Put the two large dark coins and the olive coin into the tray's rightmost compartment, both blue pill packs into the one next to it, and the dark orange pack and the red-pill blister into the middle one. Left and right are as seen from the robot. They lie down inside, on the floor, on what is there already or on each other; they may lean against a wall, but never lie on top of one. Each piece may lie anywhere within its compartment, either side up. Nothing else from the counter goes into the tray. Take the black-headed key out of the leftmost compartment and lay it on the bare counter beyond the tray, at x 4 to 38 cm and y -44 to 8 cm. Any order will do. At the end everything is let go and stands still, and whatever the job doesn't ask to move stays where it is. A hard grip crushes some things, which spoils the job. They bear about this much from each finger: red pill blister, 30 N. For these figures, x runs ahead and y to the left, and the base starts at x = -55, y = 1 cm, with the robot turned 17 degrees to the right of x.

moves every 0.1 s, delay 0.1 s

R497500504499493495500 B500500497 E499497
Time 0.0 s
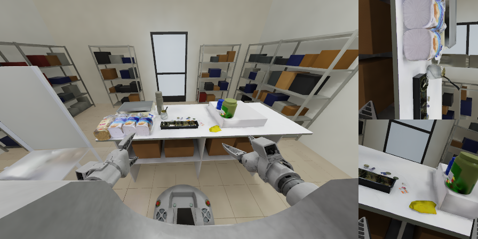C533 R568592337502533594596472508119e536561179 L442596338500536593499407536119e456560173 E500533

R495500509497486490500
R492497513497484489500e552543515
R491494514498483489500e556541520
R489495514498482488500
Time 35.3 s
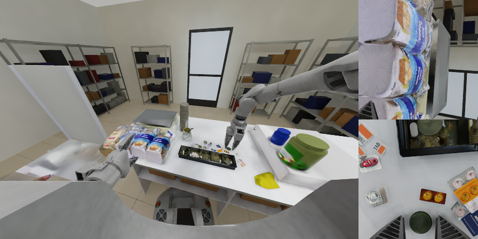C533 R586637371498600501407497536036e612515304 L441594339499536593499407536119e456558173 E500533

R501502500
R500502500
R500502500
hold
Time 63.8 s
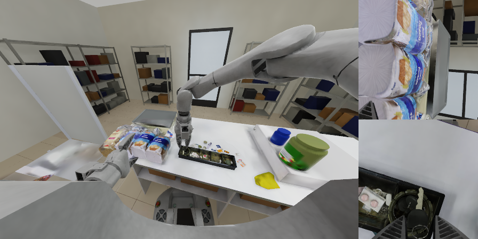C533 R504624362497600501400497498031e572509324 L441594339499536593499407536119e456558173 E500533

R502510500
R501508501
R501506502
R502505501
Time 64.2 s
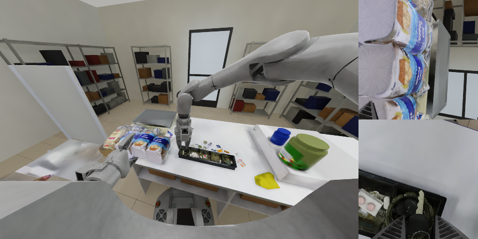C533 R503627361497600500400497497031e571511324 L441594339499536593499407536119e456558173 E500533

R502504501500500500495
R502503501500500500495
R502503501500500500492
R502503501501500500492
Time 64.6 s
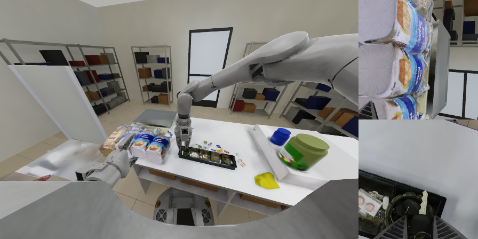C533 R503627361497600500400497498027e571512324 L441594339499536593499407536119e456558173 E500533

R502502501500500500492
R503502500500500499492
R502502500500500499495
R502502499500500499506
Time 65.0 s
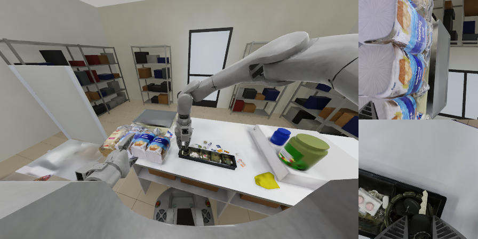C533 R503628362497600501400497497025e571512324 L441594339499536593499407536119e456558173 E500533

R502497500
R502493500
R500485500
R499479499
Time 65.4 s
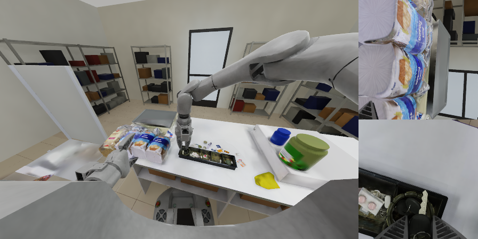C533 R504627362498600501400498497025e571511324 L441594339499536593499407536119e456558173 E500533

R498484500
R499492501
R498497500
R498498500
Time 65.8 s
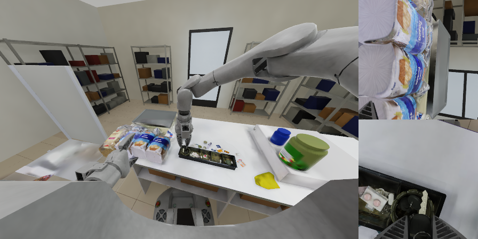C533 R504622362498600501400498497025e572508324 L441594339499536593499407536119e456558173 E500533

R498498500
R498498500
R499498500
hold
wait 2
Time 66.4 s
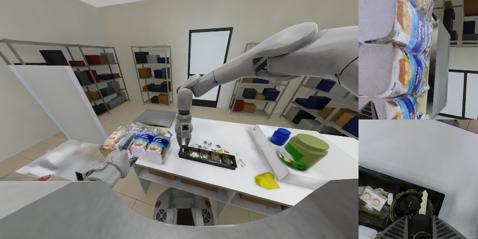C533 R504622362498600501400498497025e572508324 L441594339499536593499407536119e456558173 E500533

hold
R510499499
R521498498500498500500
R532499500
R537499501500498500500
R537499502
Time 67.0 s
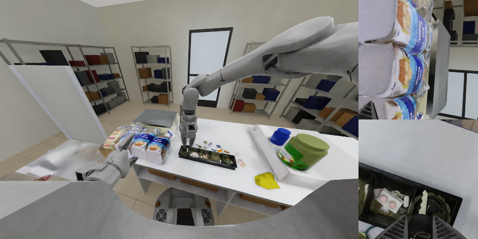C533 R513621361497600500400497495025e579506322 L441594339499536593499407536119e456558173 E500533

R537500504500498500500
R537501506
R536502506500498500500e525508491
R536503508e523511491
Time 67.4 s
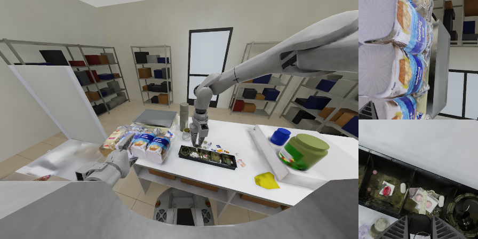C533 R527621363497600501400497492025e588505319 L441594339499536593499407536119e456558173 E500533

R537507508500498500500
R536507509
R535507510499499500500
R536508513499498500500
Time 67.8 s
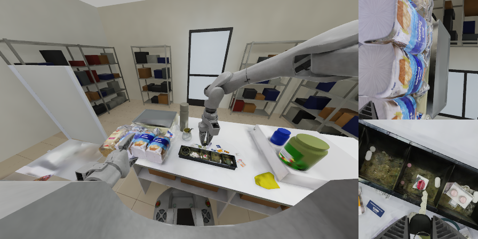C533 R540622367497600501401497489025e596508316 L441594339499536593499407536119e456558173 E500533

R535509512
R534510512500498500500
R533510515e505519499
R532510514499499500500e501520500
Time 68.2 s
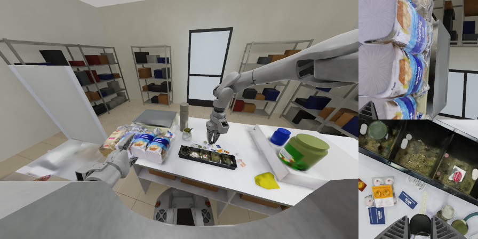C533 R553624373497600502401497486025e598512315 L441594339499536593499407536119e456558173 E500533

R533513513498499499500
R532513515499498499500
R529512515
R529513515499498500500
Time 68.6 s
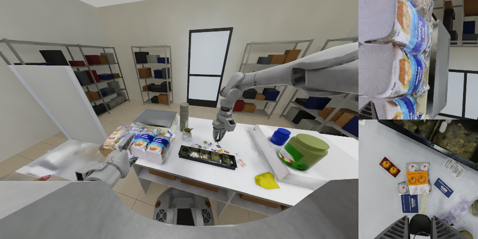C533 R565627379497600501401497484025e597518316 L441594339499536593499407536119e456558173 E500533

R528513516
R524513512498499500500
R515510508
R511508507499499500500e487499506
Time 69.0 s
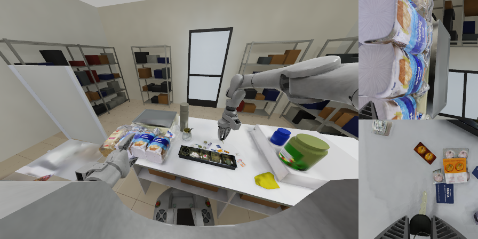C533 R577631387497600501402497482025e591524319 L441594339499536593499407536119e456558173 E500533

R511507508e489498505
R509500516502498499500
R506501511
R504507505
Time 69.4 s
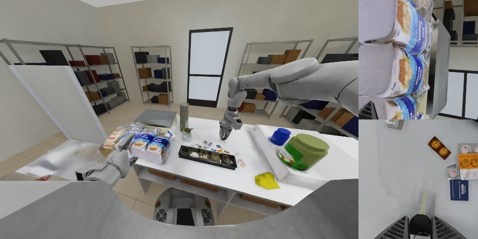C533 R580632389496600500402496481025e586525320 L441594339499536593499407536119e456558173 E500533

R502509502
R502510500e500500500
R502509500
R498503505
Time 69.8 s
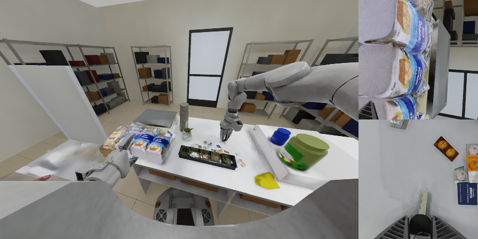C533 R582636389497600499402497481025e585526321 L441594339499536593499407536119e456558173 E500533

R499504504
R500506502
R501506501
R502504500500499499514
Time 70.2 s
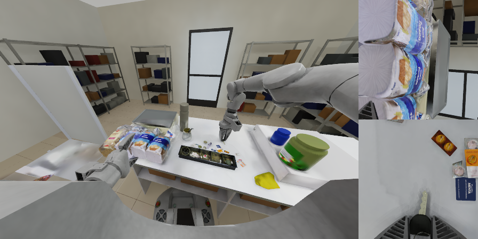C533 R581636390496600500402496480025e584527321 L441594339499536593499407536119e456558173 E500533

R503503500500499499509e502497500
R502503500500499499505
R497499504
R498500503
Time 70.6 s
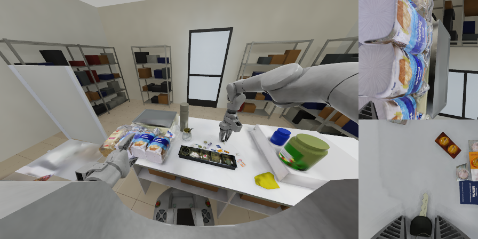C533 R581637390497600499402497480034e584526321 L441594339499536593499407536119e456558173 E500533

R502501501
hold
hold
hold
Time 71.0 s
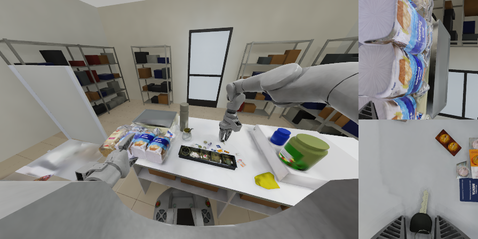C533 R582637390498600500402498480034e584526321 L441594339499536593499407536119e456558173 E500533

hold
hold
hold
R498492498500501500495
R497484497500501500495
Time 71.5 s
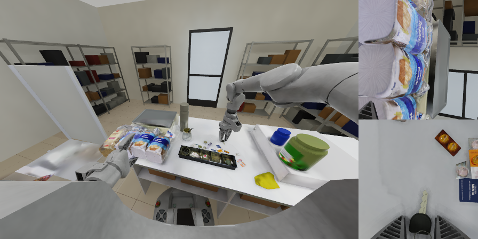C533 R581637390498600500402498480033e584525321 L441594339499536593499407536119e456558173 E500533

R489482489
R483486483e525470491
R486489485e520473492
R490492490
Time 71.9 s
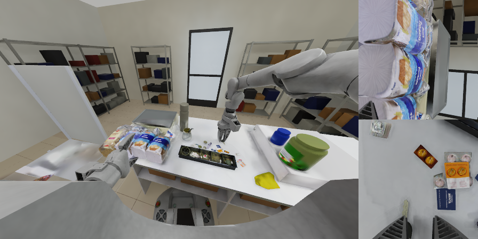C533 R576633385497600499402497481029e589519320 L441594339499536593499407536119e456558173 E500533

R490496491
R492498491
R494498493
R495498495
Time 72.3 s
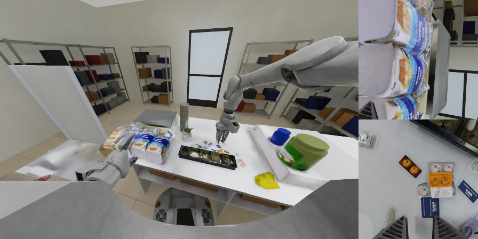C533 R572632381497600499402497480029e593513318 L441594339499536593499407536119e456558173 E500533

R498499498
R499500498
R499501498e502493499
R498501498e501492499
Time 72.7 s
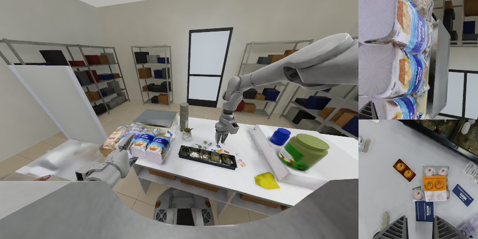C533 R570632379497600500402497480029e594512317 L441594339499536593499407536119e456558173 E500533

R495500499
R495501498
R498501498
hold
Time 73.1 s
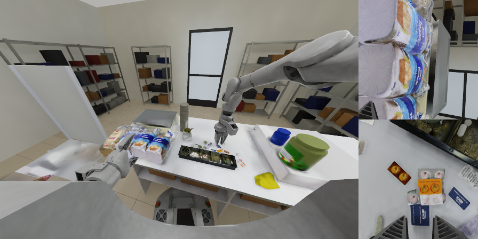C533 R569633378497600500402497480029e594511317 L441594339499536593499407536119e456558173 E500533

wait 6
R500502500
R500504501
R500506501
R500507500
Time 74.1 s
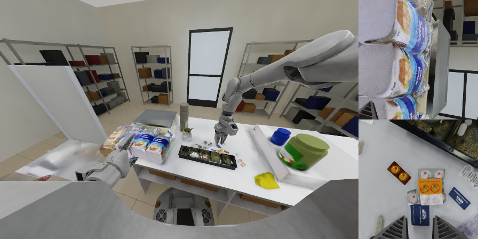C533 R569634378497600500402497481029e594511317 L441594339499536593499407536119e456558173 E500533

R501507500
R501507500
R500505501
R500505501
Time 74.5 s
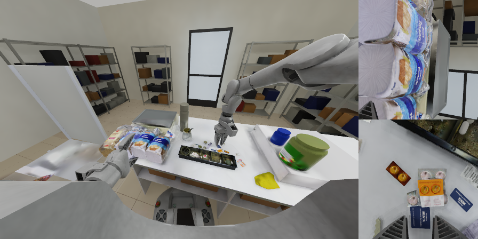C533 R569636378497600500402497481029e594512317 L441594339499536593499407536119e456558173 E500533

R500505500
R500504500
R500503500
R500503500
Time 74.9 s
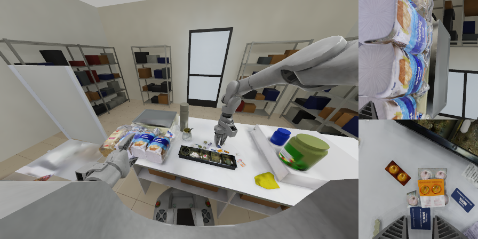C533 R569637378497600500402497481029e594513317 L441594339499536593499407536119e456558173 E500533

R500503500
R500503500
R500503500
R500503500
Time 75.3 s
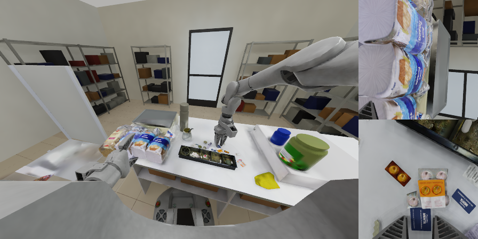C533 R569637378497600500402497481029e594513317 L441594339499536593499407536119e456558173 E500533

R499503500
R500503501
R500503501
R500500500
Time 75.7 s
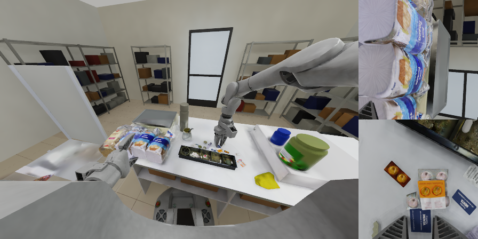C533 R569638378497600500402497481029e594514317 L441594339499536593499407536119e456558173 E500533

hold
R500499500
hold
R500501500
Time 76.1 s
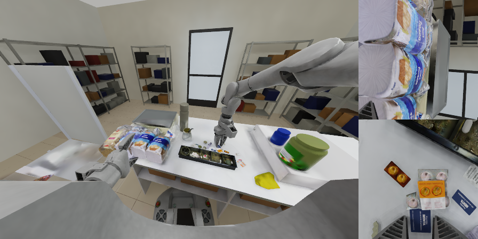C533 R569638378497600500402497480029e594514317 L441594339499536593499407536119e456558173 E500533

R500503500
R500503500
R500503500
R500503500500500500495
R501503499500500500495
R500503499500500500494
R499502499499500500494
R498498502499500501494
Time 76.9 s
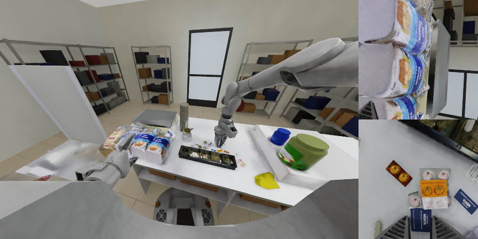C533 R569638378498600500402498481022e594514317 L441594339499536593499407536119e456558174 E500533

R497495504499500501494
R498484504500500500495
R499476502500499499495
R498482501500499500507
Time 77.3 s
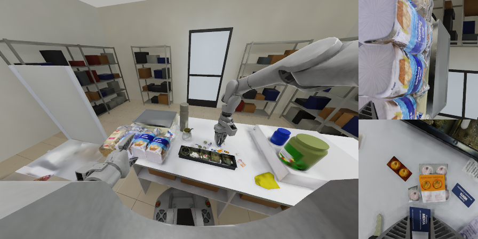C533 R569635380497600500402497481020e593513318 L441594339499536593499407536119e456558173 E500533

R499493500
R498499498
R499499499
hold
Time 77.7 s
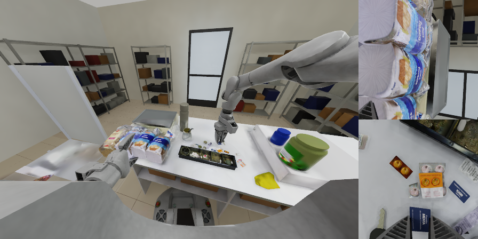C533 R569632380497600500402497480020e593511318 L441594339499536593499407536119e456558173 E500533

hold
hold
hold
R499494498500499500500
R499489497500497500500
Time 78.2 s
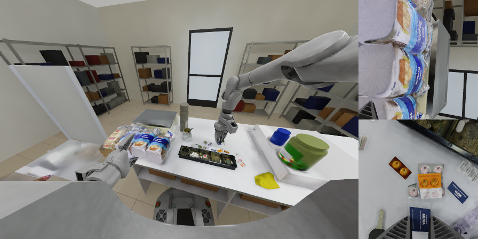C533 R568631380497600500402497480020e593510318 L441594339499536593499407536119e456558173 E500533

R496488490500491500500
R493489483500485500500
R487492475500483500500
R484495470501483501500
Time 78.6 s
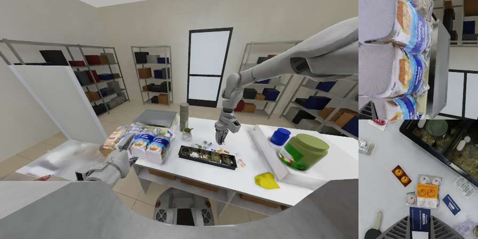C533 R567627374498600499406498466020e596505315 L441594339499536593499407536119e456558173 E500533

R483498468501483501500
R483498468500484501500
R488499478500489501500
R488500477501489501500
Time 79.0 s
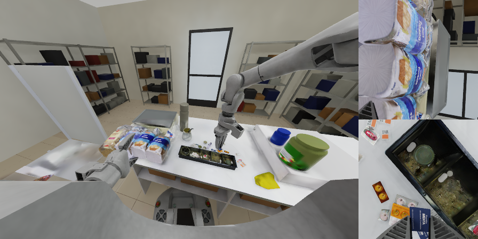C533 R561626362498600499416497445020e601500311 L441594339499536593499407536119e456558173 E500533

R486502474501487500500
R488501478500490500500
R491505484500490501500
R492508486501488501500
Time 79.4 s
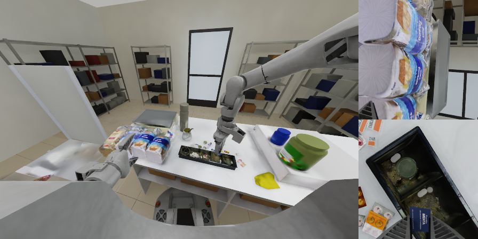C533 R557627353498600499426498433020e603499309 L441594339499536593499407536119e456558173 E500533

R491509485500489501500
R494506490500494501500
R496508494500494500500
R498510497500492500500
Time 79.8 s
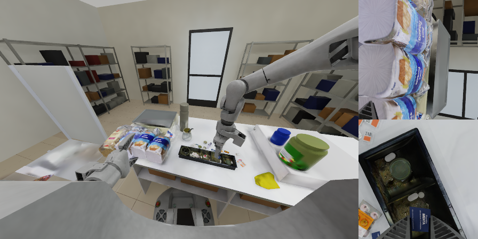C533 R555629349498600499435498424020e604499309 L441594339499536593499407536119e456558173 E500533

R497511496499491500500
R496509496499493501500
R496507496499495501500
R497506497
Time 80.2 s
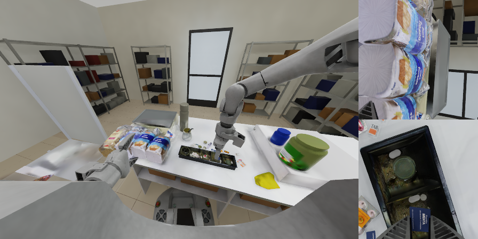C533 R554632348498600499443498418020e604501309 L441594339499536593499407536119e456558173 E500533

R498507498500498500500
R499508498
R499508498500498500500
R499506498
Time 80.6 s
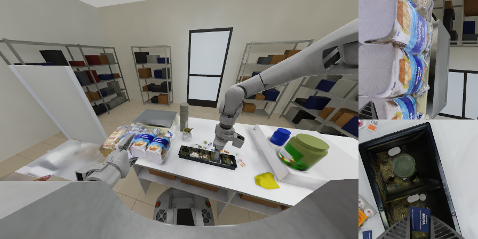C533 R554633348498600499445498416020e604501310 L441594339499536593499407536119e456558173 E500533

R499504497499499500514
R499503497499499500506
R500503498
R500503498
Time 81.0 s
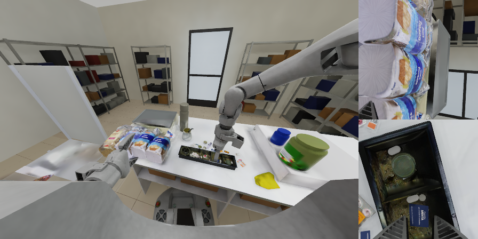C533 R554634348498600499446498416028e603502310 L441594339499536593499407536119e456558173 E500533

R500502498
hold
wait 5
R500493500
R500485500
